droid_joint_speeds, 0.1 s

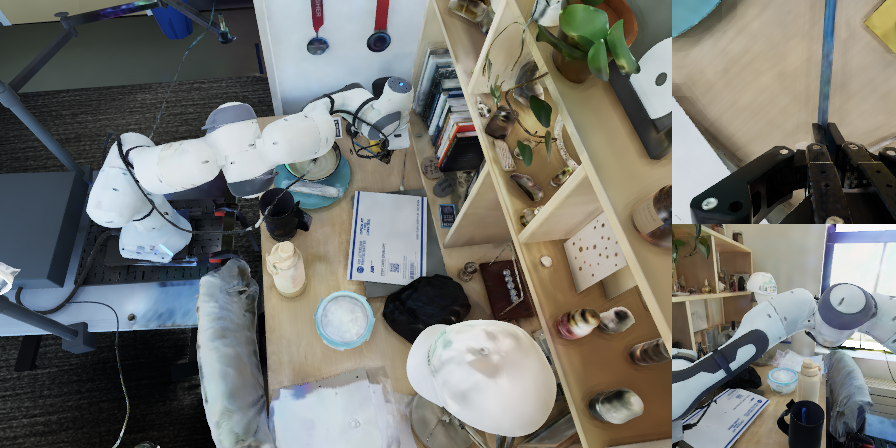R joints -13 62 44 -72 -44 116 76, 721 202 71, 1 0 -100, 67 74 1, 7. Camera 474 -630 1266, 4 45 -89, 100 -9 0

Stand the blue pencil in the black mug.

[0.04, -0.02, -0.05, 0.01, 0.05, 0.02, -0.01, 1.00]
